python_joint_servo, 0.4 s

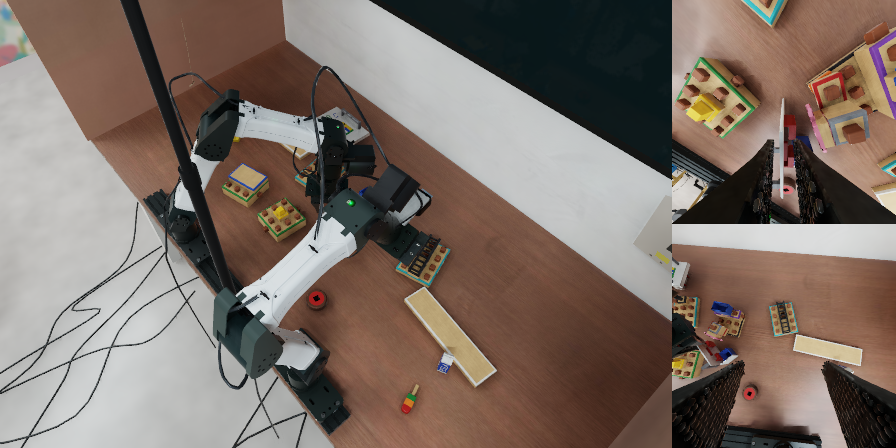R joints 4 66 76 -65 -1 0, 283 -225 286, 57 5 -82, 8 -100 0, 82. L joints -35 118 96 -74 -1 -81, 303 43 99, -7 7 -99, 71 -70 -10, 22. Camera -168 -549 1070, 38 44 -81, 76 -65 0
right.servo_j([0.077, 1.150, 1.325, -1.134, -0.015, -0.005])
right.gripper.move(0.082)
left.servo_j([-0.614, 2.066, 1.670, -1.287, -0.020, -1.413])
left.gripper.move(0.022)

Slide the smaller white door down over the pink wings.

right.gripper.move(0.083)
left.servo_j([-0.609, 2.070, 1.628, -1.243, -0.017, -1.410])
left.gripper.move(0.023)
